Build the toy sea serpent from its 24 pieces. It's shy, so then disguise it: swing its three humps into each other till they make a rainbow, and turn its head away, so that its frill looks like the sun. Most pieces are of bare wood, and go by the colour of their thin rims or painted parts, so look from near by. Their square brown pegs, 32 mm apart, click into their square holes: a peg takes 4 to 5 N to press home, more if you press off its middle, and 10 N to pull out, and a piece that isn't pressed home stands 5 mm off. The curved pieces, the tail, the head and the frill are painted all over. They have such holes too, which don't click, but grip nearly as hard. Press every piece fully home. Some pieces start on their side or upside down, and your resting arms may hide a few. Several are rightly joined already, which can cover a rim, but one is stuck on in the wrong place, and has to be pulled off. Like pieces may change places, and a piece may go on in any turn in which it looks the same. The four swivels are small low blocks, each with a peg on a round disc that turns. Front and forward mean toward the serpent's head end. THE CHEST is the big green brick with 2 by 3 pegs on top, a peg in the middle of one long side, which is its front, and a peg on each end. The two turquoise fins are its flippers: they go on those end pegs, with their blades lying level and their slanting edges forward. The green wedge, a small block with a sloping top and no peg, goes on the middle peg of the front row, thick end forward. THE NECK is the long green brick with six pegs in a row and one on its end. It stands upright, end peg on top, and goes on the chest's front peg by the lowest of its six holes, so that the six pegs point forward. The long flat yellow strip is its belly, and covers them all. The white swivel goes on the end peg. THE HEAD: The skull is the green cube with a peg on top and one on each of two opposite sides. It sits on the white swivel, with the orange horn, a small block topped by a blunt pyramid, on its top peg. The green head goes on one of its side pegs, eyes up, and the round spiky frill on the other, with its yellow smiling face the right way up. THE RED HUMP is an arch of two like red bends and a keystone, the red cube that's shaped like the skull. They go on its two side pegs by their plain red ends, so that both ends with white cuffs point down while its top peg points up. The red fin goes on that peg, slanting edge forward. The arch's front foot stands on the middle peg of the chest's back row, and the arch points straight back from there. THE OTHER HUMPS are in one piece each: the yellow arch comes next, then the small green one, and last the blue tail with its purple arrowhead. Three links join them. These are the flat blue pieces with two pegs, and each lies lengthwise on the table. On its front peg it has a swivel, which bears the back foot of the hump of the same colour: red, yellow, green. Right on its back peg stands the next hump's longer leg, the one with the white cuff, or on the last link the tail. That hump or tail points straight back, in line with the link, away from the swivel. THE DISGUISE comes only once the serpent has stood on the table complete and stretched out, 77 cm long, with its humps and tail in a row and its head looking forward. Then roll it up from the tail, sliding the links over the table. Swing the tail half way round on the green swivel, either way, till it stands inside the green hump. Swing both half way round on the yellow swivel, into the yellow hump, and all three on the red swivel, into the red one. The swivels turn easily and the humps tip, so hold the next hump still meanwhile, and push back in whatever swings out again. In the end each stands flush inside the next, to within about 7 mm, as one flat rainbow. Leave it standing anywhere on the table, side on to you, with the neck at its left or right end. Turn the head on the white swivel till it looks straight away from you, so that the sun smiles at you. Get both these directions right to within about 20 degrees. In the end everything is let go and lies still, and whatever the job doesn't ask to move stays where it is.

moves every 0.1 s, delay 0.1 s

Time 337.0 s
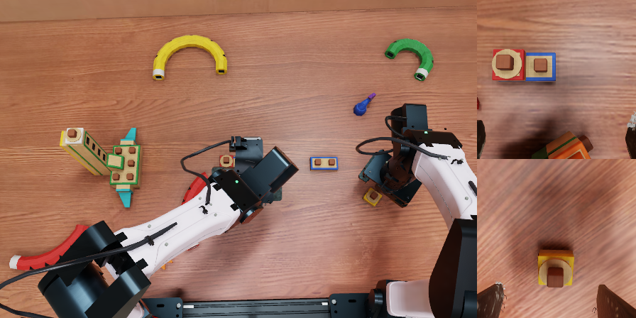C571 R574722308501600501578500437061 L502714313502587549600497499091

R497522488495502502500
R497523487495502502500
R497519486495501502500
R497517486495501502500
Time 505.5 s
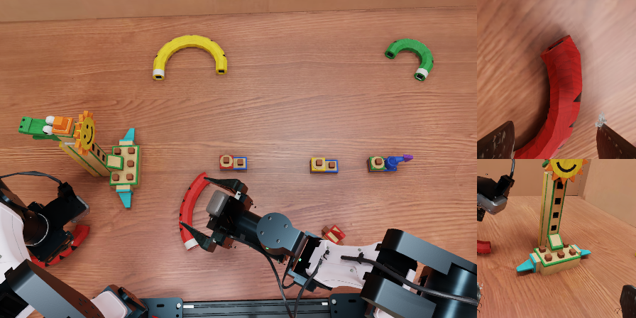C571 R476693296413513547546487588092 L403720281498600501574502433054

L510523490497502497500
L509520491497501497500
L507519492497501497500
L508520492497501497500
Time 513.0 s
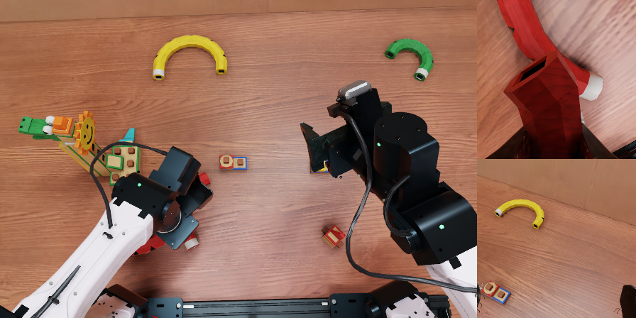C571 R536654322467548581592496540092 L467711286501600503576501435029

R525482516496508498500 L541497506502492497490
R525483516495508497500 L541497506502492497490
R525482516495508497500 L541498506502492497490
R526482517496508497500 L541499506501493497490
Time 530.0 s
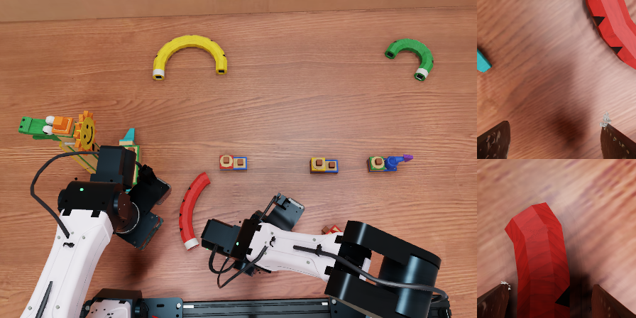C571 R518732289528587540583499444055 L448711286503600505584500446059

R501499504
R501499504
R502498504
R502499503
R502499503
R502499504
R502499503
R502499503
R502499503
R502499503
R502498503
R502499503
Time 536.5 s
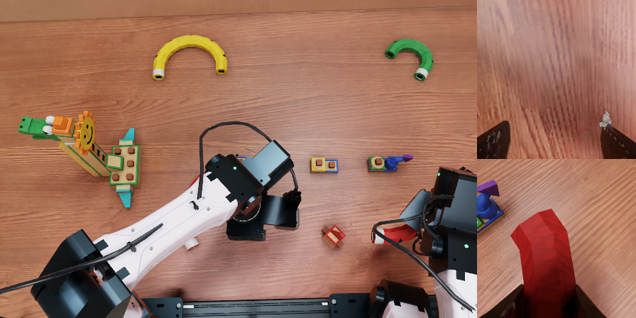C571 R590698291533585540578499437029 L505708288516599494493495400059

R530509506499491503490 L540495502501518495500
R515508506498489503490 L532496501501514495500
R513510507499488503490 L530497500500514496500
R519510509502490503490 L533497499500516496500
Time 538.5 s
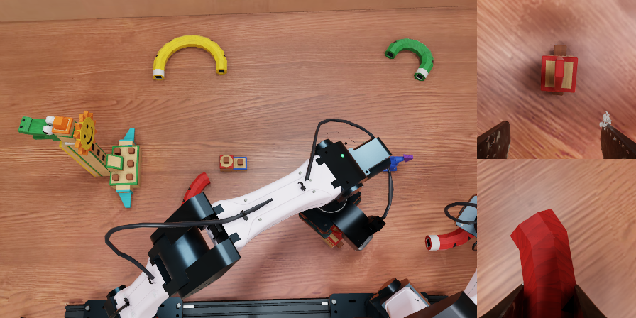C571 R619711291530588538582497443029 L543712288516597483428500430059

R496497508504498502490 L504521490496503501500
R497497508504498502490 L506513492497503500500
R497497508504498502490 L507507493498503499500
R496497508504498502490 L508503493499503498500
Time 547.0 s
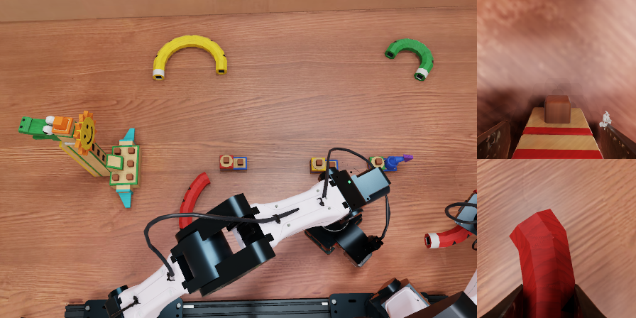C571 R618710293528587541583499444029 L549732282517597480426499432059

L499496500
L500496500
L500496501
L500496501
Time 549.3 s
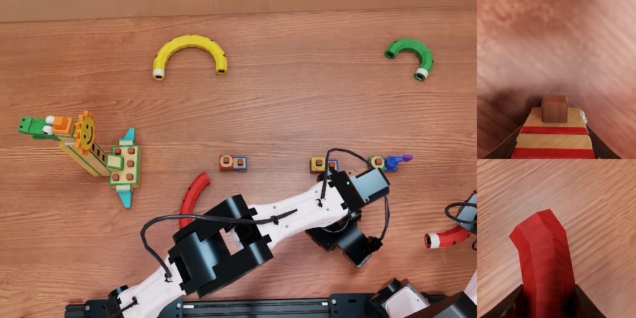C571 R618710293528587541583499444029 L548731282517597481426500432031

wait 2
R496498501502497499490 L503486502501500498490
R492496503503493498490 L506472504502500497490
R488495504504490496490 L510460505502500495490
R485494503505488495490 L515453508503500493490
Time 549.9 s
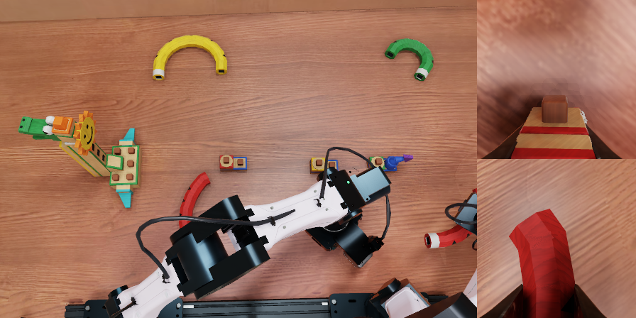C571 R618709293528586543584500446029 L548727282518597481426500432031

R477497503506484495490 L508453508499495494490
R470503503505479495490 L498456507493490496490
R466506504505476495490 L487471505487485499490
R465506505505475495490 L482485506483481500490
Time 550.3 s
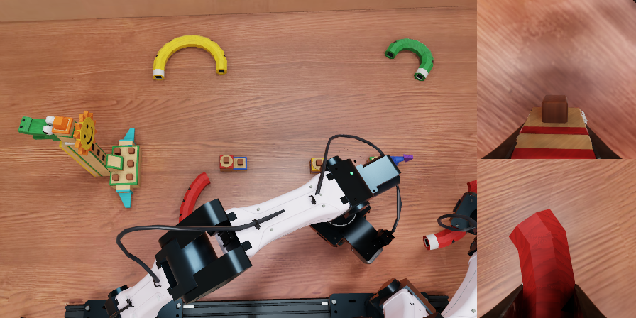C571 R612705296525580555593497462029 L548713283522595480431501428031

R465505505506474495490 L480492505481480501490
R465505505506474494490 L478496500479480503490
R464505505506474494490 L480494499479480502490
R463506505506474494490 L483490500480479501490
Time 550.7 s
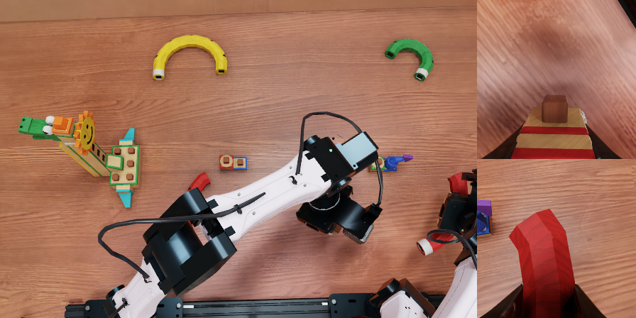C571 R605703299518574565598492482029 L542711286525592471444489418031

R464506504506474495490 L484487501480479500490
R464506504506474495490 L484487501480479499490
R463506504506474495490 L484487501480479499490
R462507503506473495490 L484488501480479500490
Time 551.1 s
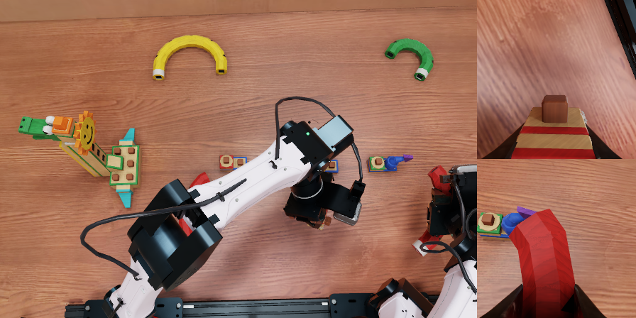C571 R596701302506568573599485506029 L536708288532587463463475411031

R463507502506474495490 L485487501479479500490
R463507502506474495490 L485487501479479500490
R463507502506474495490 L485487502479479500490
R463507501506474495490 L485486502479479499490
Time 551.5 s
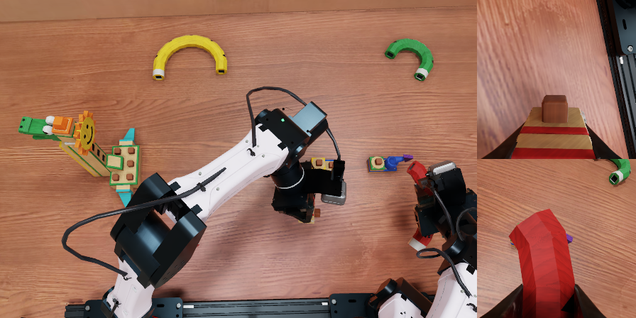C571 R588699304492563578593476529029 L531704290540581457482461410031

R464506501506475495490 L485486502479479499490
R464506501506475495490 L486486503479479499490
R466505502506475495490 L486486503479479499490
R468503503506475495490 L486486503479479499490
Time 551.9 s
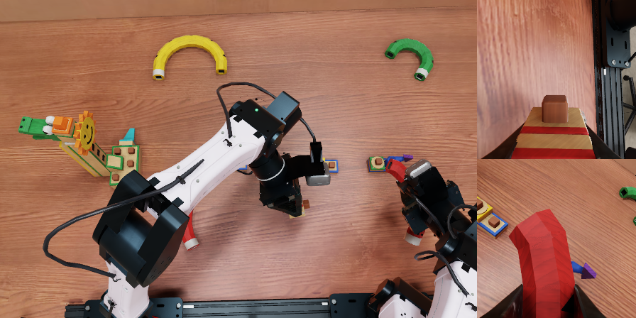C571 R578697307476558578581468549029 L526701292550573454501446416031

R469498506508475494490 L486485503479479499490
R471491508511475492490 L486485503479479499490
R472486509512476492490 L502487513483482498490
R473484510512476492490 L517489522486486498490
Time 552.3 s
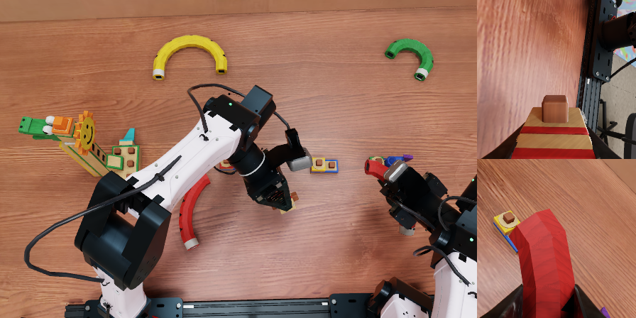C571 R569697309460555573564459565029 L520697294559566454517433427031

R481489506509483495490 L519492519489491498490
R481492505508483495490 L512499510491494499490
R477493505509481494490 L502508498490497501490
R473492506510478494490 L501509497492498501490
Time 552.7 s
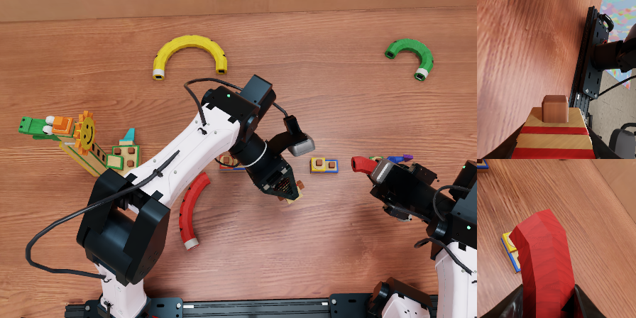C571 R562694312450553568548451573029 L524693298564563455523429434031

R472492506510477493490 L501509498493499500490
R471492505510477493490 L501509498493499500490
R470492505511476493490 L501508499494499500490
R473498497508483496490 L501508499494499500490
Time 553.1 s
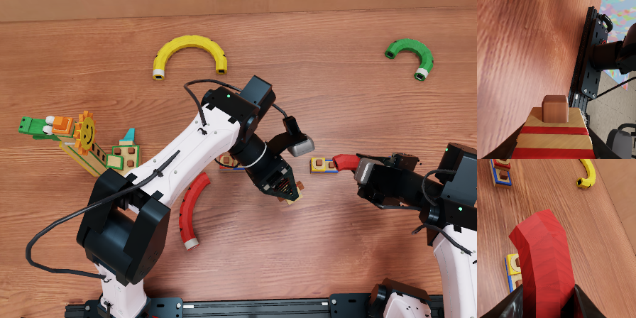C571 R552692314437552558523441578029 L523694298564562455524428435031

R478503491505489498490 L501508499494499500490
R482506487502495500490 L501508499494499500490
R486510485 L501508499494499500490
R489515484496499501490 L501508499494499500490
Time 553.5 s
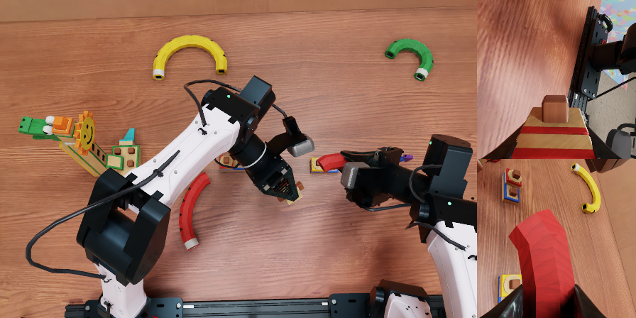C571 R546690314432549555513435575029 L523694297564562455524428435031

R492517485494500501490 L501508500495500500490
R493517487495501501490 L500507500496500500490
R493517486495501501490 L500504501
R494516487495501501490
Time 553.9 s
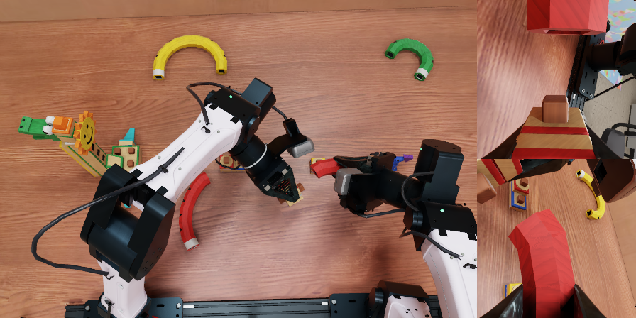C571 R543691312431549553512435575029 L524695297564560452524425438031

R496516490495502501490
R499517492494502501490 L499502501
R500516492494502501490 L499502501
R500515492495501501490 L499502501
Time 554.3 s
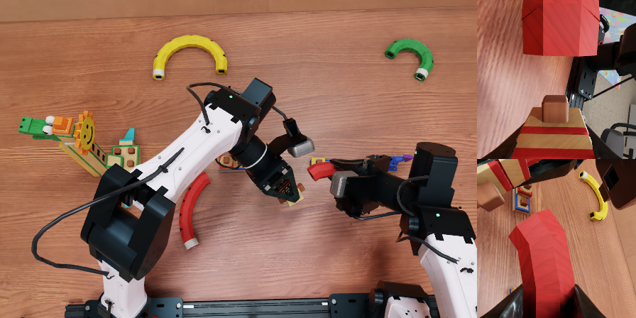C571 R542692311431550553512436576029 L524695297564560452524425438031

R500515492495501501490 L499502501
R500515492495501501490 L499502501
R500515492495501501490 L499502501
R500515492495501501490
R500515492495501501490
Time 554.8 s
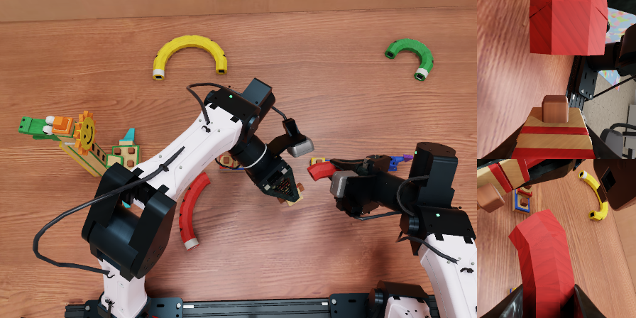C571 R542692311431550552512437576029 L524696297564560452524425439031

R500511494496501501490
R500506497
R501503499
R501502499
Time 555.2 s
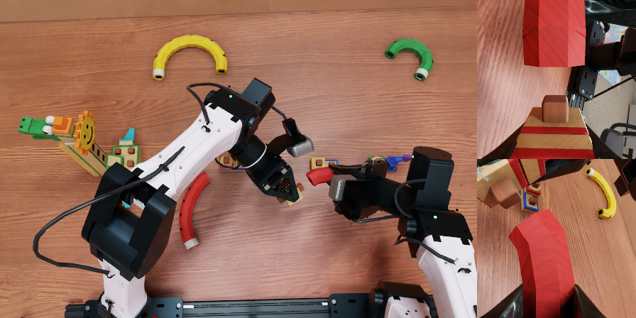C571 R542695309431551551513440579029 L524696297564560452524425438031

R501502499
R501502499
R501502499
R500502499
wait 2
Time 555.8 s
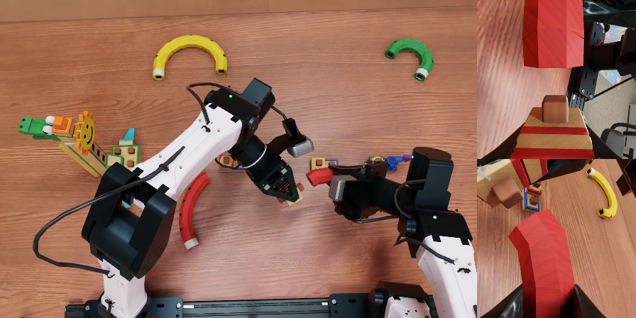C571 R542696309431551551513440579029 L524696297564560452524425438031

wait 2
L503500501
L506499502500498499490
L507499503
L508498503
L509498502500498499490
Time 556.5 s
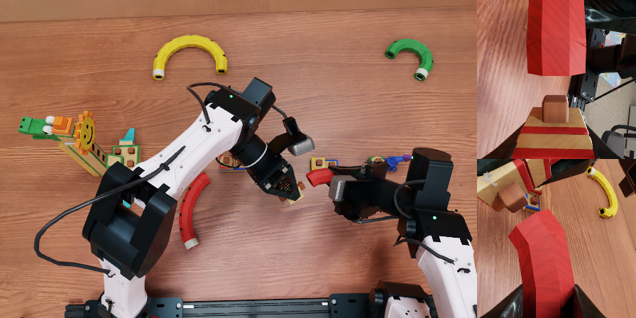C571 R542696309431551551513440579029 L525696298565559453524425439031

L509498502
L507497500
L505497498
L504497499
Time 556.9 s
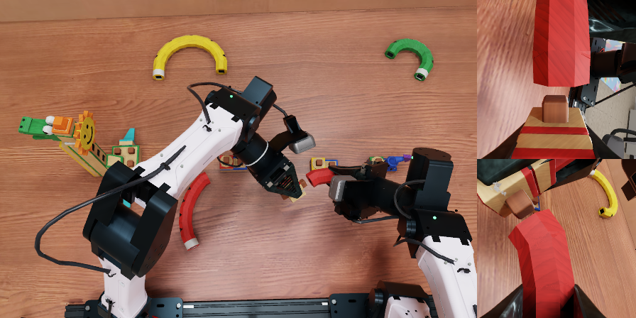C571 R542696309431552551513440579029 L525696299567559454524425439031

L504498499
L504498499
L504497499
L504497499
L505498499
L505498498
L504497499
L504498498
L504498498
L504497498
L504498498
L504498498500500499490
L505498498
L505498498
L505498498
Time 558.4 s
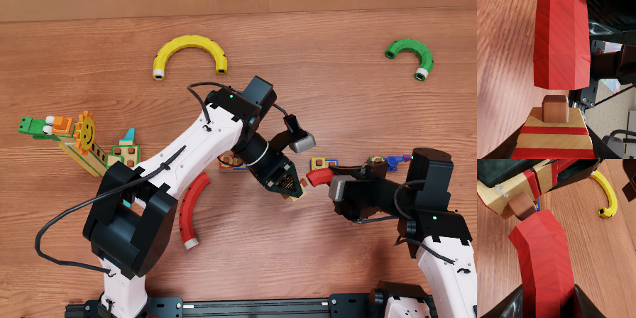C571 R542696309431551551513440579029 L526696300567558454524424439031

L505499498
L505499498
L504499498
L504499498
L504499498
L504499498
L504499498
L504499497
L503499498
L502499499
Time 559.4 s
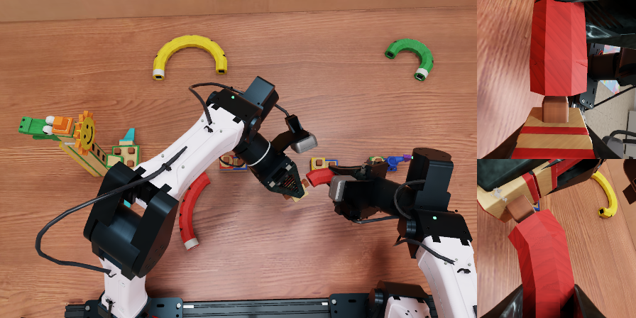C571 R542696309431551551513440579029 L527696299567558454524424439031

hold
hold
L502499500500500499490
L503499501
L503499501
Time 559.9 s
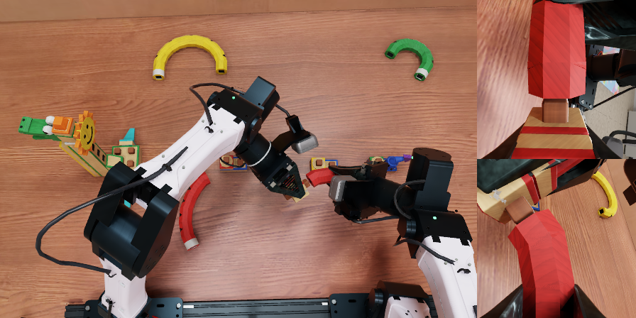C571 R542696309431551551513440579029 L527696299567558454524424439031

L504499502500499499490
L505498502
L505498502
L505498501500499499490
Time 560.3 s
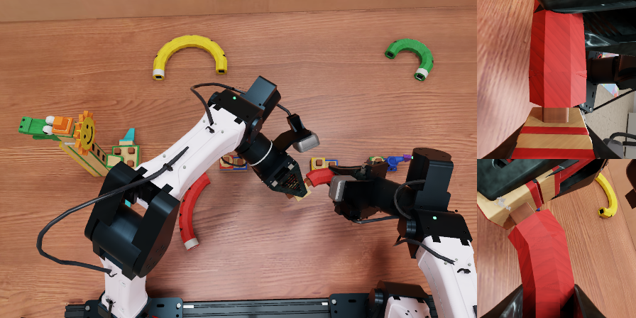C571 R542696309431551551513440579029 L528696300568557455524424440031

L505498502
L503498501
L502498500
L502498500
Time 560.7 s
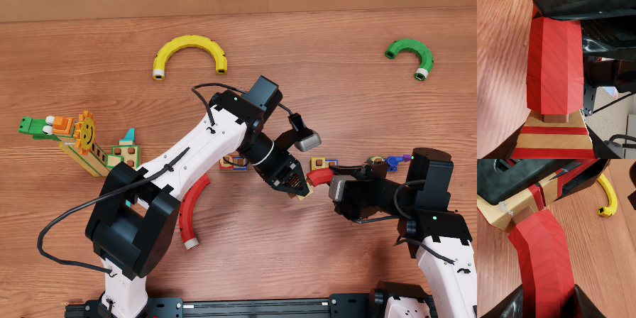C571 R542696309431552551513440579029 L529696300569557455524424440031

L502498500
L502499500
L501498500
L501499500
L501499500
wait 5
R497500498 L501499500
R495500497500498500490 L501499501
R492501495500497501490 L503495503502500498490
R489501493499495502490 L505491506503500496490
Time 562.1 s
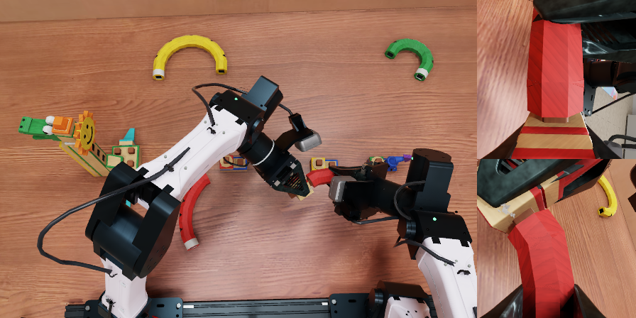C571 R542696309431551551514440579029 L529696300569557455524424440031

R486501489498494503490 L507488507504500495490
R484501487497492504490 L509484508505501494490
R482501484497491506490 L510480508506501492490
R479500482496489507490 L511477509507501491490
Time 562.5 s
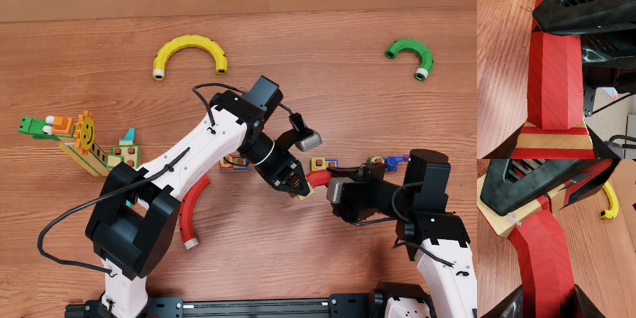C571 R541696308431551551512439579029 L529695300569557455523424440031

R476501478495488509490 L513473510507501489490
R473500475494486510490 L514470511508501488490
R474500476494485511490 L514470511509502487490
R474500477493484512490 L514470510509503486490
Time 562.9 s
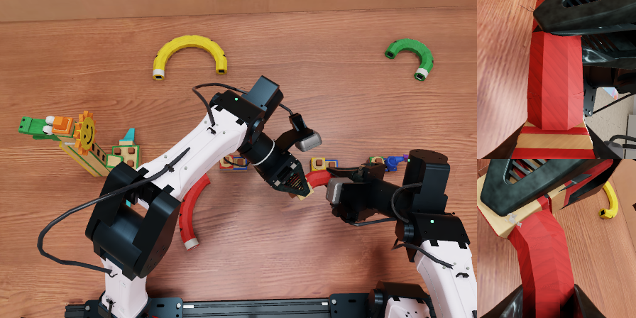C571 R541696308431552551512439578029 L529696300569557456524424439031

R474500477494486512490 L514470510509502486490
R474499476494487513490 L514470510509500486490
R474498476495488511490 L514469510508499487490
R473498473495487511490 L513468507505499488490
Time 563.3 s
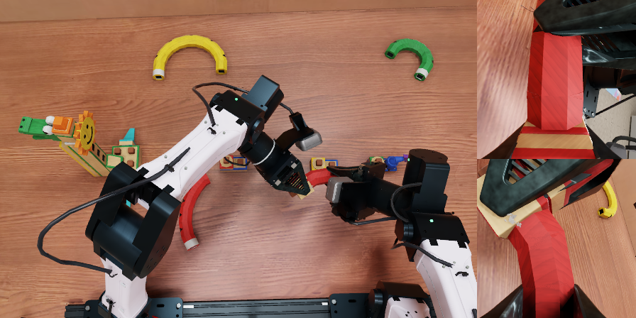C571 R541696309432552552512438578029 L530696301569558457524425438031

R471498473495485511490 L512468506504500490490
R471498474495483510490 L511467506504502491490
R471498475494481511490 L511468507505503490490
R473497478494481511490 L514468510507504487490
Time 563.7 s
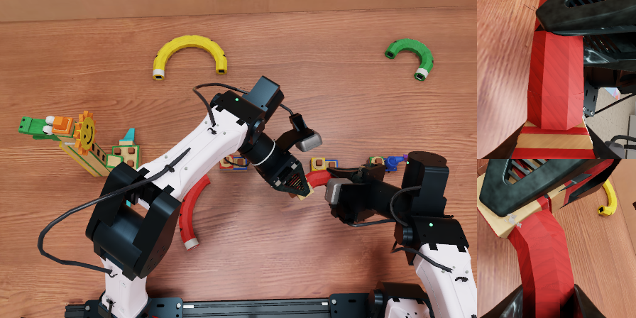C571 R541696308432552552513439578029 L529696300568558456525425439031

R475497479495484510490 L516469512508502485490
R476496480497486510490 L517468513509501484490
R481495484499489508490 L513473510507500487490
R484496487499491507490 L510477507505500489490
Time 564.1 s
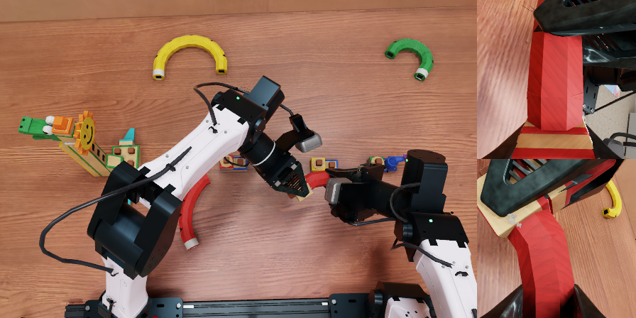C571 R541697308432553550512440579029 L529696300567559455525425439031

R486496488499492507490 L507481505503500491490
R485497487498492507490 L507481504503500491490
R487498489498493506490 L506484504502500493490
R489498491498494505490 L504487503501500494490
R491498493499495504490 L503490502501500495490
R493498495499496503490 L502492501500499496490
R495498497500497502490 L501494500499499497490
R496498498500498502490 L500496500
R496498497500498502490 L500495500
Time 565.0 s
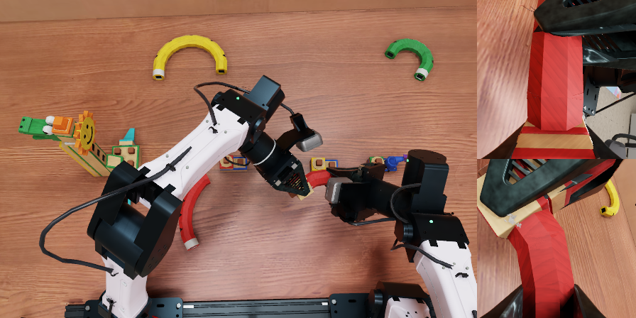C571 R541697308432553551512439579029 L529696300568558456524425438031

R496498497500498502490 L500495500
R496498497500498502490 L500495500
R496498497500497502490 L500495500
R496498497499498503490 L500495500
R496497498500497502490 L500495500
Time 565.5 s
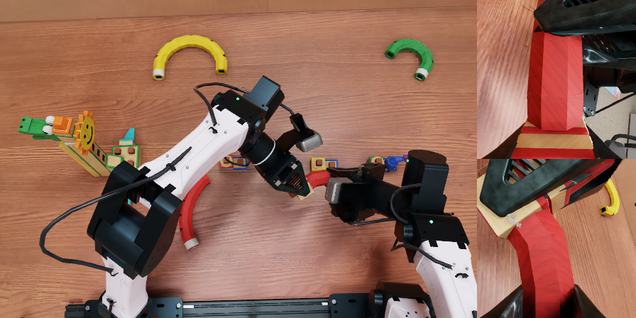C571 R541697308433553552512439579029 L529696300569558456524425439031

R495497497500497502490 L500495499
R495498497500497502490 L500495499
R495497498500497503490 L500495500
R495498497500497502490 L500495500
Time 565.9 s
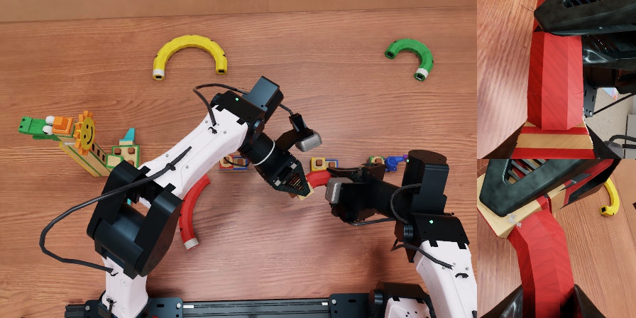C571 R541697308433553552513439579029 L529696300569557455523424440031

R495498497500497502490 L500495500
R495498498500497502490 L500495500
R495498498500497502490 L500495500
R498499499500499501490 L500498500
R500500500500500500490 L500500500500500500490
R500500500500500500532
R500500500500500500532
R500500500500500500526
R501502501
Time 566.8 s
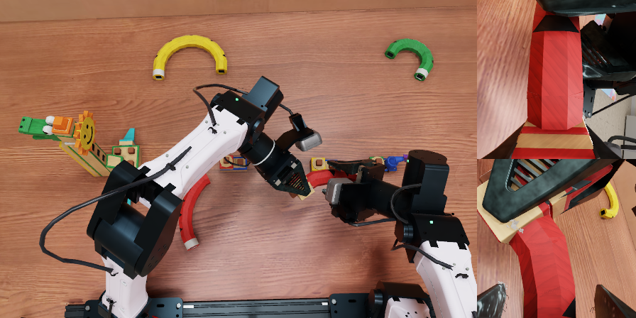C571 R540696308431552551512439578059 L530696300570556455523423440031

R502502501
R503503502
R503503502
R511491499501502497500
R520479495503502497500
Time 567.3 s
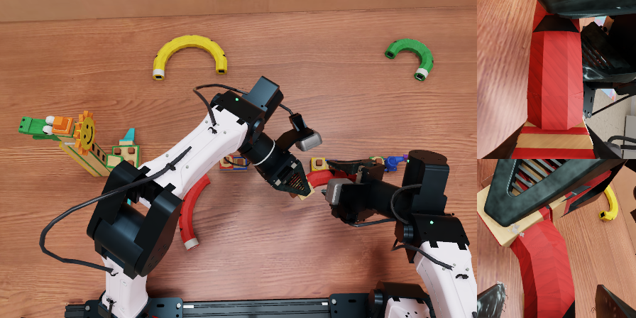C571 R540696307431552550513440579059 L530696300570556455523423440031

R526465497508501496500
R524459493510502495500
R520465482507504494500
R515474483505505494500
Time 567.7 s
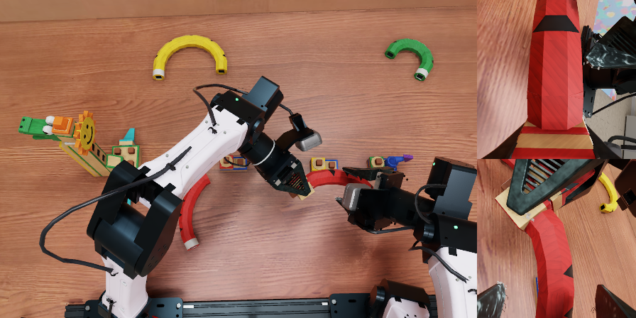C571 R547690301432553551517445581059 L530696300570556455523423440031

R509483491503506494500
R504492495499507496500
R502498493494510498500
R502503492490512499500
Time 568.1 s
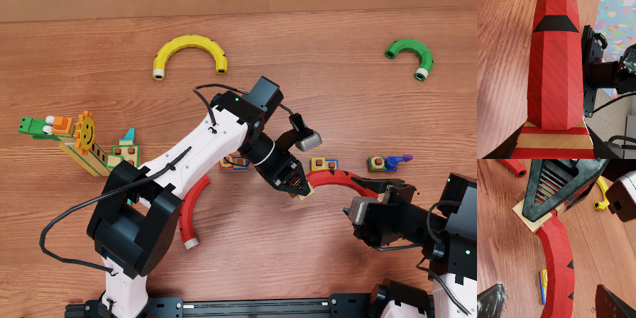C571 R548685296436553555520442579059 L530696300569556455524424440031

R502502492487514501500 L487493501504496502490
R503499494486517502500 L473487501507491504490
R504497496487517502500 L468483501508489505490
R505495498486518503500 L464479509510486506490
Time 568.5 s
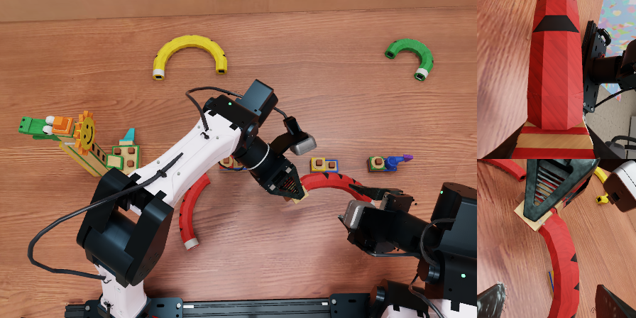C571 R545684292439556557530450581059 L524693299570561461528427437031

R506492499485519503500 L462484511509484508490
R507490501488517502500 L466491510507485508490
R507489503488518502495 L465492511507484509490
R507490504486519503495 L462491512508483509490
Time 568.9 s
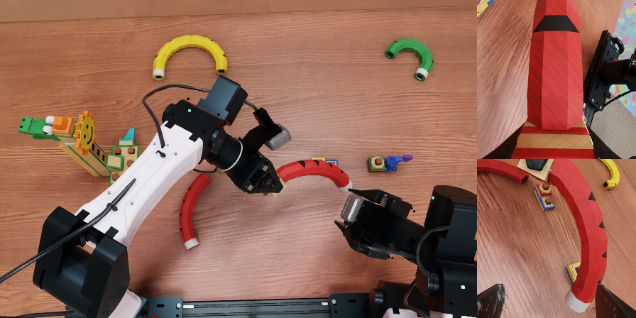C571 R544684290442560555541463583059 L514688301570567476539435435031

R507490504488517502500 L466492511507485508490
R507490506487518502500 L464490512508484509490
R506490507485519502500 L461491510507483510490
R506490507487518502500 L463494509506484509490
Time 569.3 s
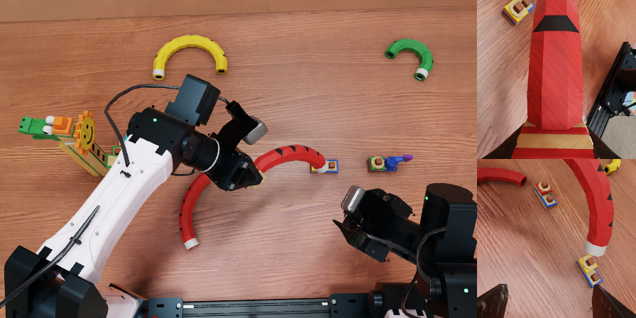C571 R543682289445565553554479582055 L502682304567574495554446436031

R506489509487519502500 L462492510507483509490
R505488509487519501500 L460492511507483510490
R505488509489518501500 L463494510506484509490
R505487511489519500500 L462491512507484509490
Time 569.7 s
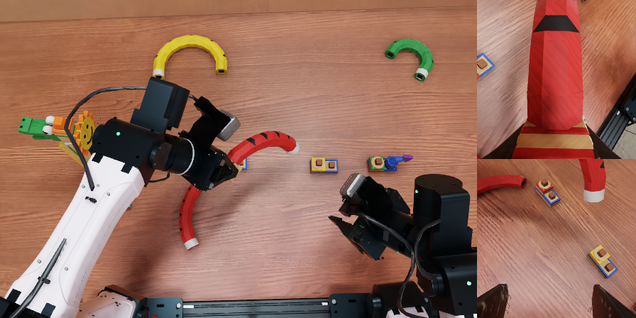C571 R542680290448570549564494576055 L491677306561578512567457440031

R504487511488520500500 L460489512508483509490
R504486512490519500500 L463489512508484508490
R505488512492518499500 L466486512508485507490
R504488512493517499500 L469486511507486507490
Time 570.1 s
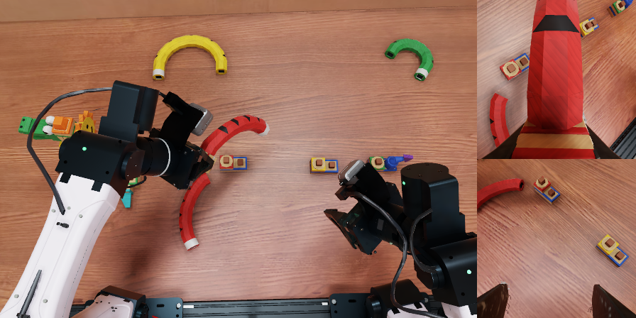C571 R540678290452575546574506567055 L481673309554580526577466446031

R503487513494517499500 L469484513508486507490
R503487513494517499500 L469480514510486506490
R502487513495517498500 L469476515511486506490
R501486513495517498500 L469476514511486506490
